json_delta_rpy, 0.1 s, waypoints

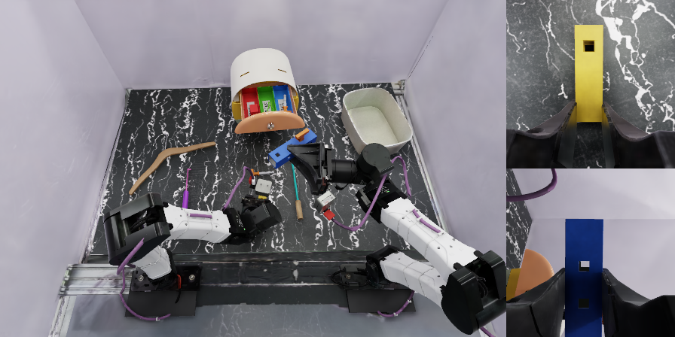R 231 -52 312, 9 100 3, -3 -2 100, 32. L 188 36 27, 71 -19 -68, -26 -96 -1, 24. Camera -178 25 951, 50 2 -86, 0 -100 -3

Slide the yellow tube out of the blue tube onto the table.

{"right": {"position": {"x": 0.6, "y": -0.1, "z": -0.1}, "rotation": {"roll": 0.0, "pitch": 0.1, "yaw": -0.8}, "grip": 0.00}, "left": {"position": {"x": 0.3, "y": 2.2, "z": -0.2}, "rotation": {"roll": 0.1, "pitch": -0.3, "yaw": 0.0}, "grip": 0.00}}
